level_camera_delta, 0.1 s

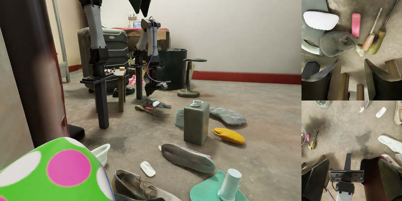R -36 -119 758, 45 88 -14, -31 1 -95, 87. L -6 369 1166, 5 100 3, -46 4 -89, 40. Camera 490, 0 34 94, 100 0 0

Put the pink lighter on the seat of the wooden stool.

R500500500 L500509493498499505499
